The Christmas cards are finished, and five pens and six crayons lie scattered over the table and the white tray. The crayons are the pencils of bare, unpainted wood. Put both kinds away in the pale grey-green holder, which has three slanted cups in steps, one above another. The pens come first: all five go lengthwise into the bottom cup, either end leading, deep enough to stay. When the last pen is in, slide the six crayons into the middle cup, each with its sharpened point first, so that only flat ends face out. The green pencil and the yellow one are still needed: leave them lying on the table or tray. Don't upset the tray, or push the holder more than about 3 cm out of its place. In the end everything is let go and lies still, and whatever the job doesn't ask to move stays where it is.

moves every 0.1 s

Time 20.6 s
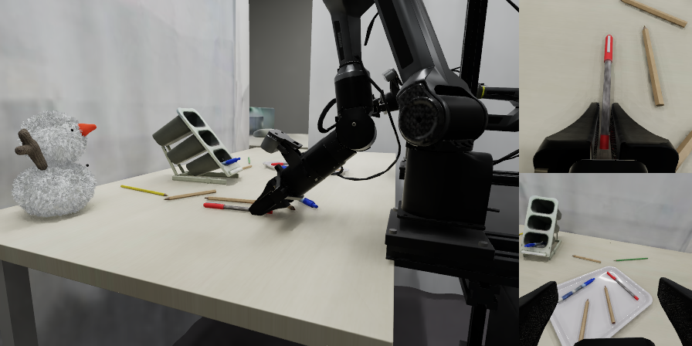C511 R574501505406522528525485596100 L499547398426563522530501596011

L499500504501500500493
L499500503500500500494
L499500503500500500495
L499500503500500500495
L497491506502501499504
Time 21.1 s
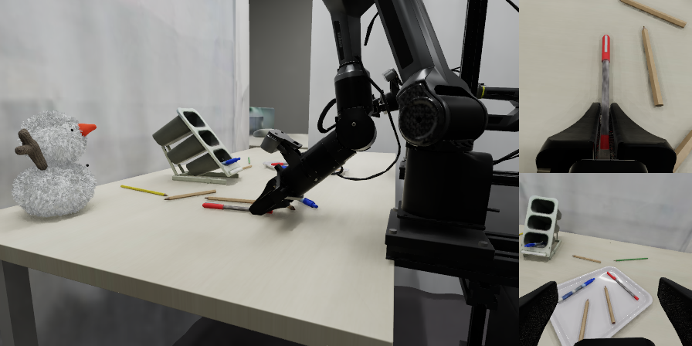C511 R574501505406522528525485596100 L499547398426563523530500596010

L496483508503501498500
L492476521508503494500
L490474533512506490500
L488469543514510488500
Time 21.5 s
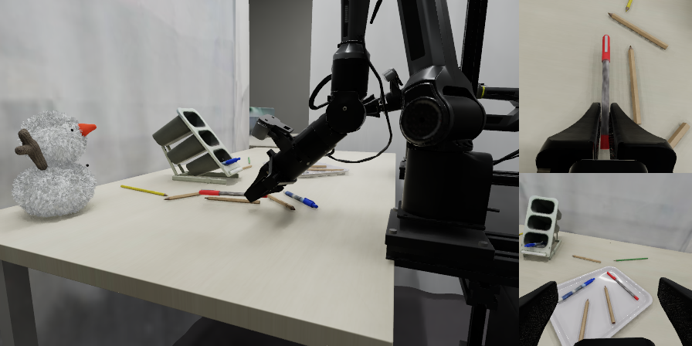C511 R574501505406522528525485596100 L496540404431566530530488595010

L488465547513513487500
L492461550511513486500
L496459551509513485500
L503461551505510484500
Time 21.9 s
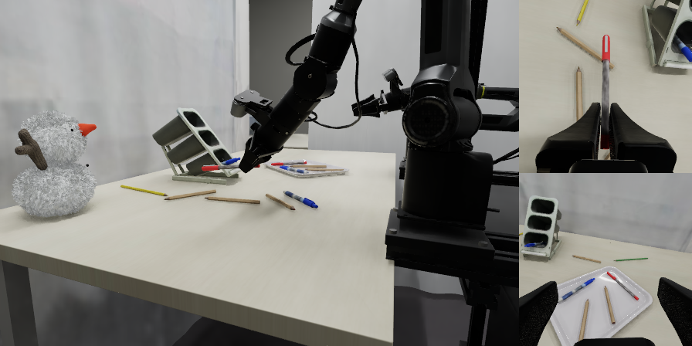C511 R574501505406522528525485596100 L493529421447570547538470587010

L508463551501507483500
L510470546497503485500
L513475543495501487500
L511480536494499490500
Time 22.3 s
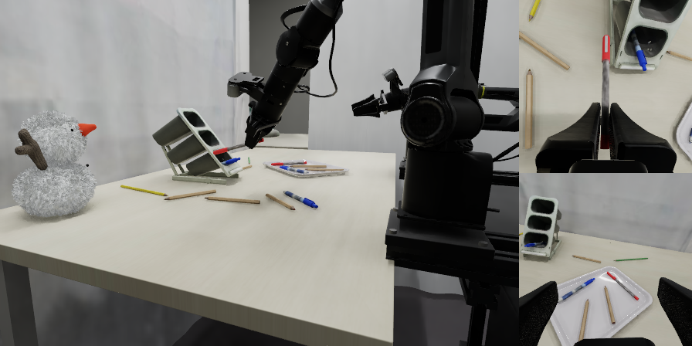C511 R574501505406522528525485596100 L496519437460578548536465586010

L510486535492497491500
L510488537491495492500
L509490535490495493500
L509492535489494495500
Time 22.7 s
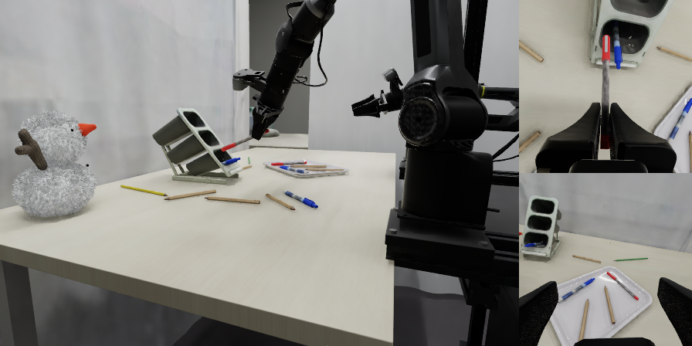C511 R574501505406522528525485596100 L499516450466585540529469591010

L509494532489493496500
L509495529490493497500
L507495522491494498500
L506497517493495499500
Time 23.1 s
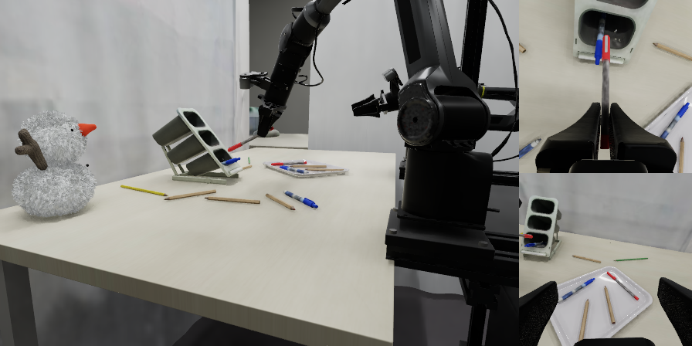C511 R574501505406522528525485596100 L502516460467590529522477595010

L504498513494496500500
L503498511494496501500
L502498509495497501500
L502497507496497501500
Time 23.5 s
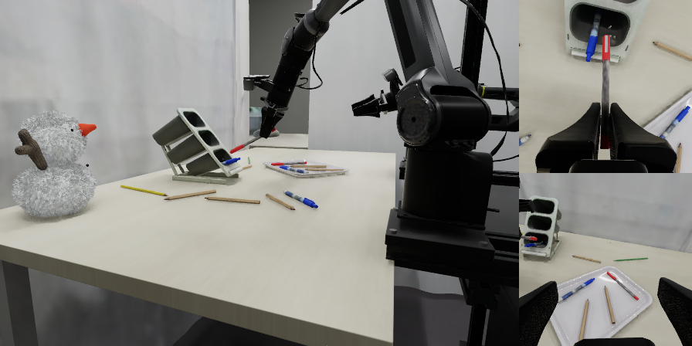C511 R574501505406522528525485596100 L504517465466591524518482597010

L502497506496498501500
L501496506496498501500
L502496506496498501500
L501496504497498501500
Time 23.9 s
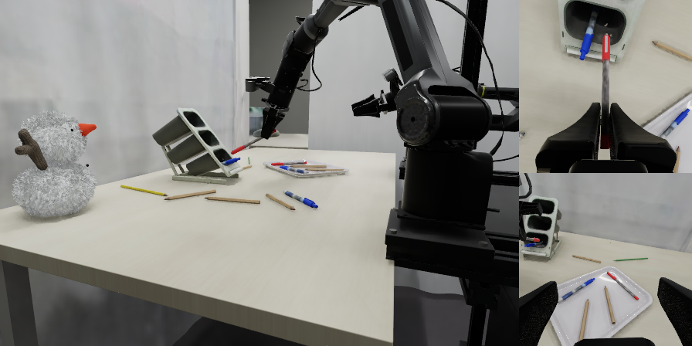C511 R574501505406522528525485596100 L504518467465592520515484598010

L501495501
L500495499
L500494498
L500494498
L500494498
L500494498
L500494498
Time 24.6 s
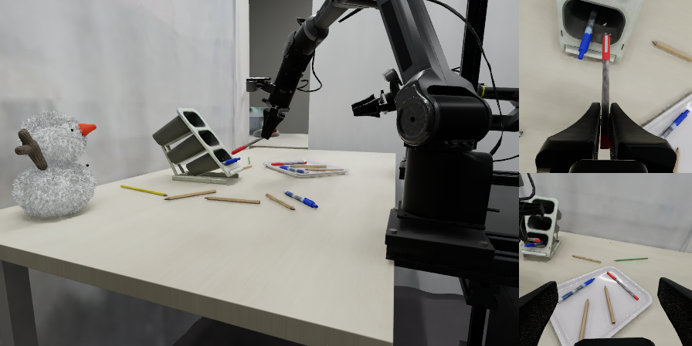C511 R574501505406522528525485596100 L504518468465591520515485598010

L500495499
L500496499
L500497499
L500497500
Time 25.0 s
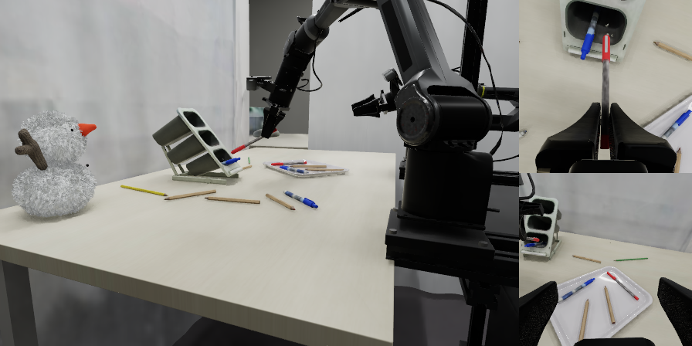C511 R574501505406522528525485596100 L504518467464592518515486598010

L500497500
L500498500
L500497500
L500497500
L500498500
L500498500
L500497500
L500497500
L492502501
L485507502
L473514504
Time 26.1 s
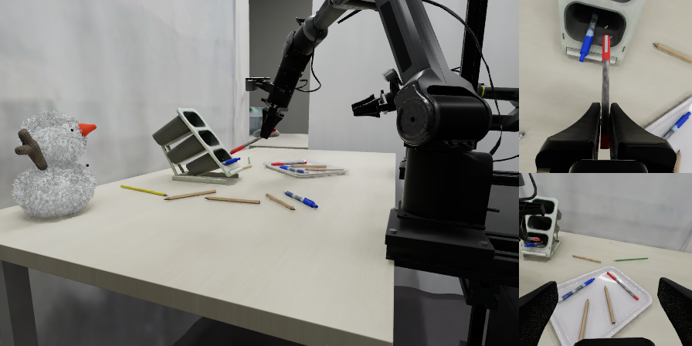C511 R574501505406522528525485596100 L503519468464592518514486598010

L465518506
L472513506
L475511507
L478510508
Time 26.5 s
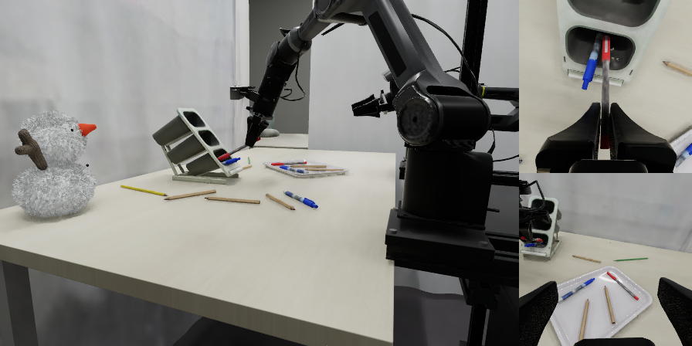C511 R574501505406522528525485596100 L493524469464592516513488598010

L478510509503502500500
L481509508
L483507507
L486504507
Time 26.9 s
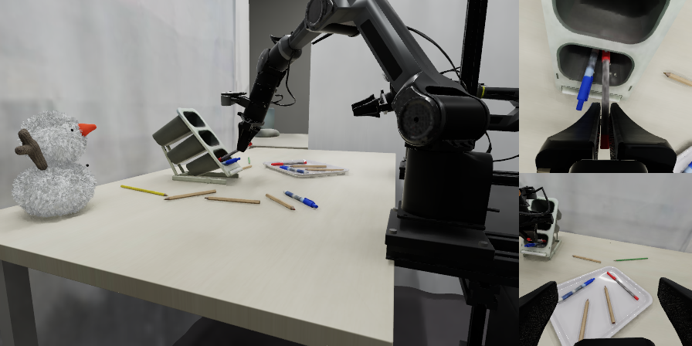C511 R574501505406522528525485596100 L488527470464592517514488598010

L488503506
L489503505
L490503504
L491503503
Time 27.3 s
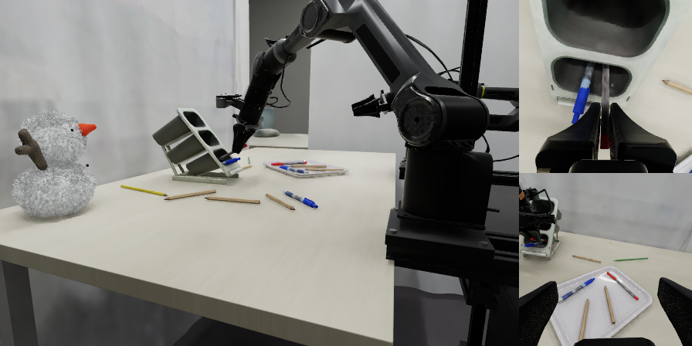C511 R574501505406522528525485596100 L484528472463591518515487598010

L491503503
L493502502
L496501502501500499515
L498500501501500499515
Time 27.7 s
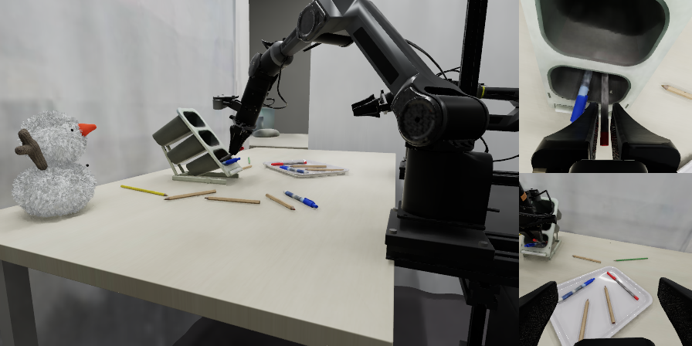C511 R574501505406522528525485596100 L483529473463591519515486598018

L499500500500500499510
hold
hold
hold
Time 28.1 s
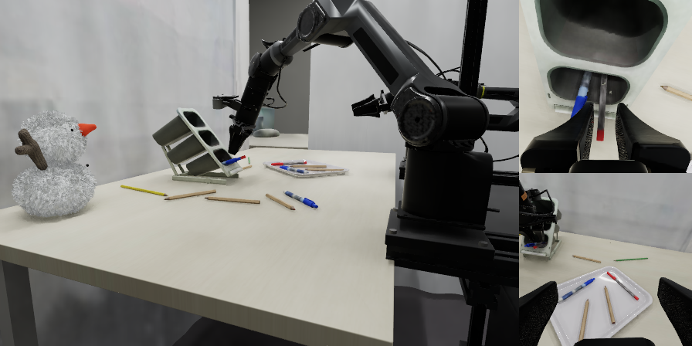C511 R574501505406522528525485596100 L482529473463591518515486598023

hold
hold
hold
hold
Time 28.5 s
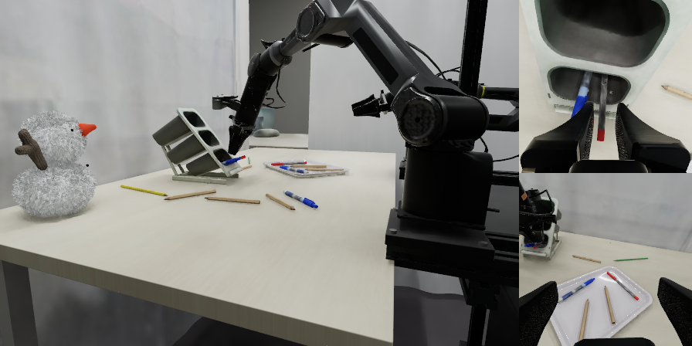C511 R574501505406522528525485596100 L482529472464591518515486598023

hold
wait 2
L504493496501503501500
L509485491501505502500
L513481481501512505500
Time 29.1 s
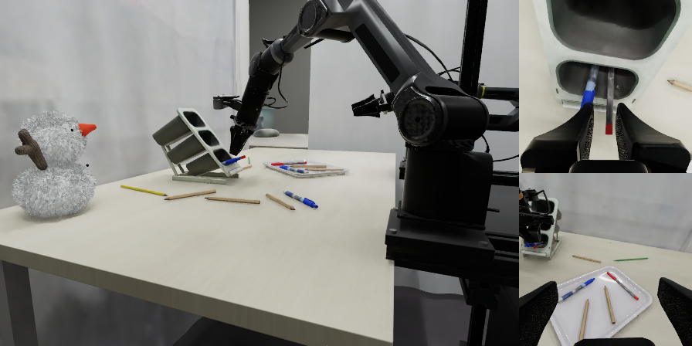C511 R574501505406522528525485596100 L484528469465592518518488598023

L514477475503517508500
L516483471504521509507
L517488468504522510507
L511492478504516508505
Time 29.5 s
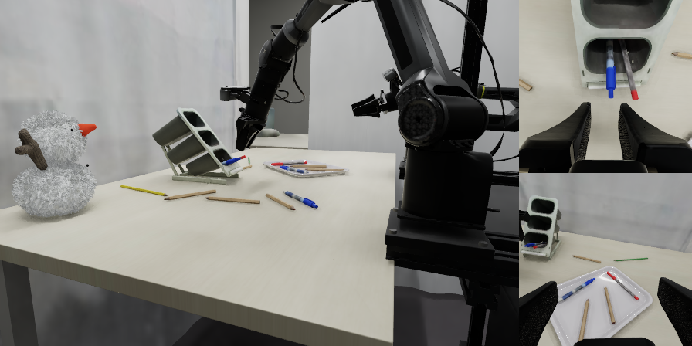C511 R574501505406522528525485596100 L490524458464589527537487592029

L514496479504515508500
L518498477504515508500
L521499476504515508500
L522500475504516507500
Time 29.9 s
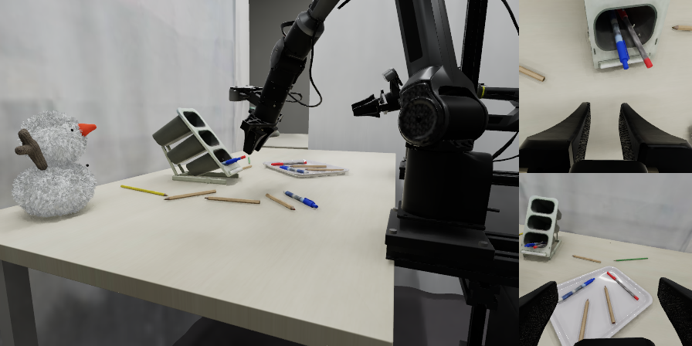C511 R574501505406522528525485596100 L497525449464587534551488585030

L523501474504516507500
L523502473504515507500
L524504472505515507500
L523504471505515508500
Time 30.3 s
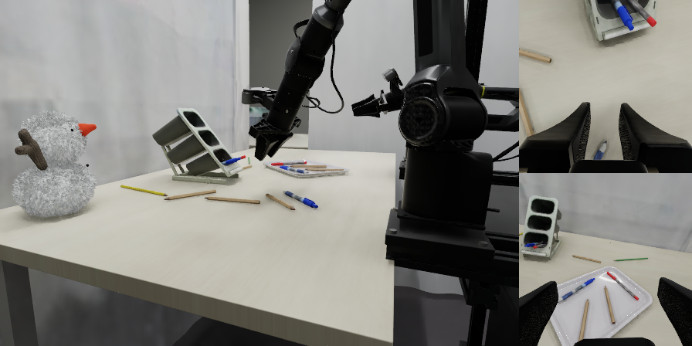C511 R574501505406522528525485596100 L504528438466584542564489576030

L522503471505515508500
L523503471505515509500
L524502470504516509500
L523502471504516509500
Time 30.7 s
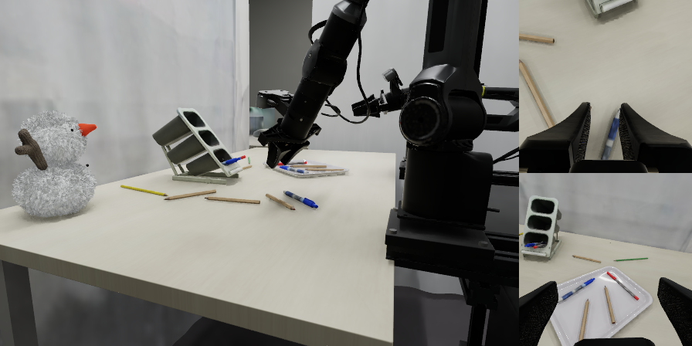C511 R574501505406522528525485596100 L511530427467581549576492565030

L525503472504516509500
L525503476505516508500
L524502480505514507500
L520500485505512506500
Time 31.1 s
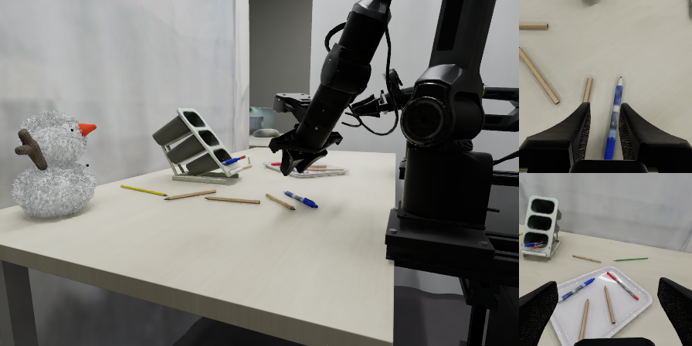C511 R574501505406522528525485596100 L518532417469577556585496553030

L517501489504510505500
L514502492504508504500
L513502495503507503500
L511501496503506503500
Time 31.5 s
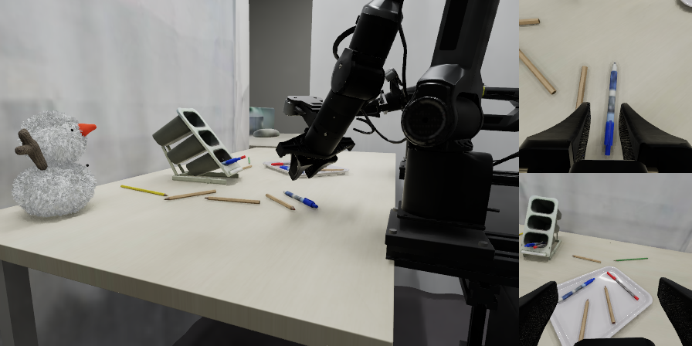C511 R574501505406522528525485596100 L522533414471575559589498546030

L510500497503505503500
L509500497503505502500
L508500497504504502500
L508501496504504502500
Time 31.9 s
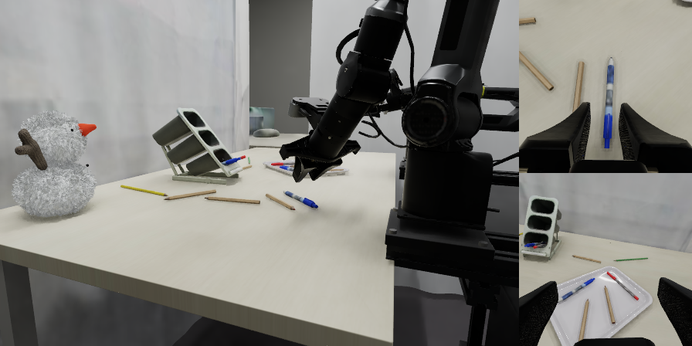C511 R574501505406522528525485596100 L524534412471573562590499543030

L508501498503504502500
L507501499502503501500
L505500501
L504500501
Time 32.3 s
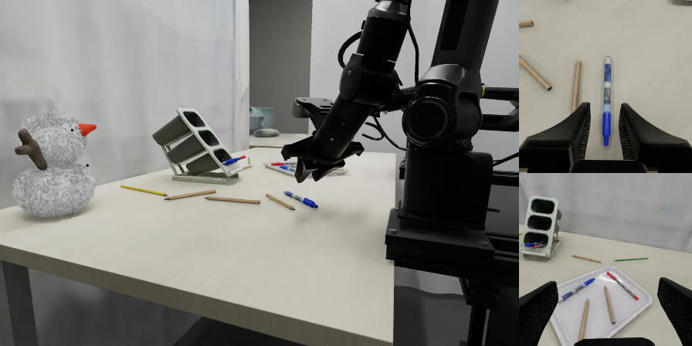C511 R574501505406522528525485596100 L525534411472572563591500541030

L504500500
L504500500
L504500501
L504500501
L504500501
L504500500
L504500500
L503500500
L503500501
L503500501
L502510503
L500519504
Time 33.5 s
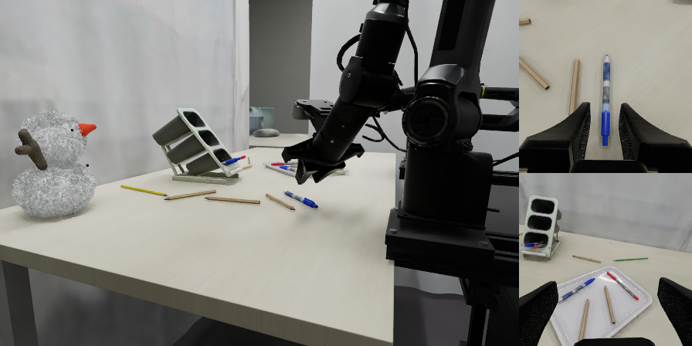C511 R574501505406522528525485596100 L525536412473573563592499540030

L499525505
L498526505
L499521504
L500517503
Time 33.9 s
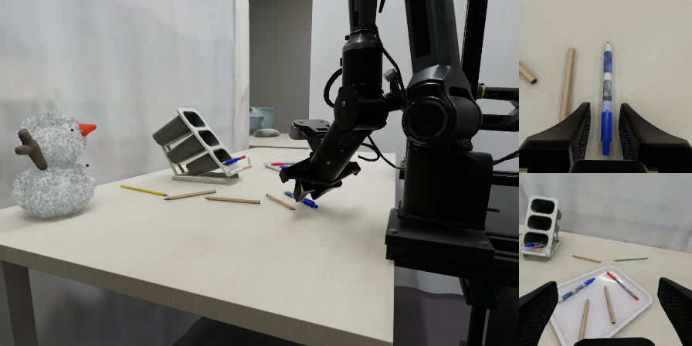C511 R574501505406522528525485596100 L524545413473573563591499541030

L501512501
L501509501
L501504501501500501494
L501501501501500500494
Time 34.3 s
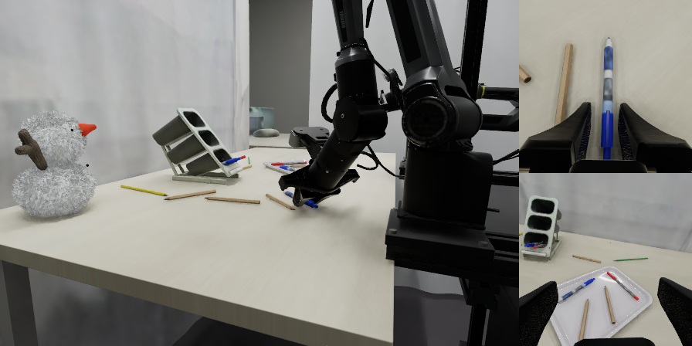C511 R574501505406522528525485596100 L524548414472572564591499540027

L501500500500500500488
L502500500500500500488
L502500500500500500488
L502500499500500499491
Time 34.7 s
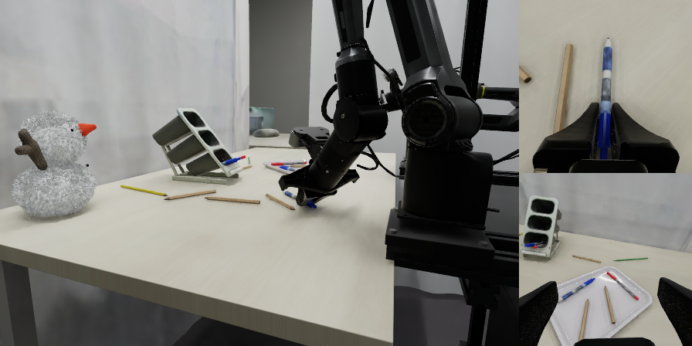C511 R574501505406522528525485596100 L524548414472572564591500541012

L502500499500500499493
L502500499500500499494
L503500499500500500495
L503500499500500500495
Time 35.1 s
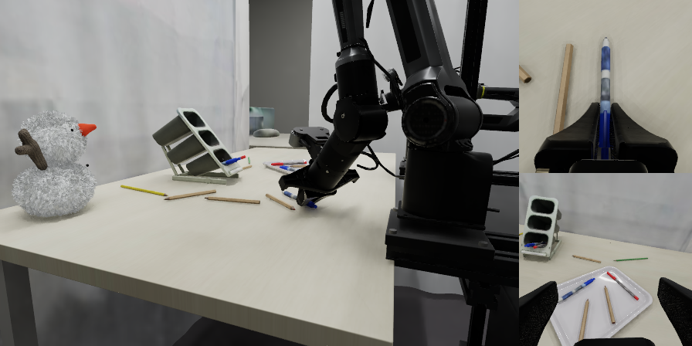C511 R574501505406522528525485596100 L524548414472572564591500541011

L501492501500499499504
L499484504
L491477515500493494500
L484473527500487490500
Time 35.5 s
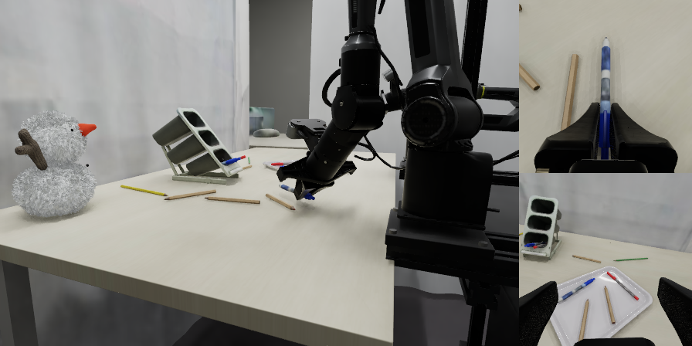C511 R574501505406522528525485596100 L522543416471573562589498545011

L481469536501482487500
L481467538500480485500
L483465537500479485500
L483462537499478486500
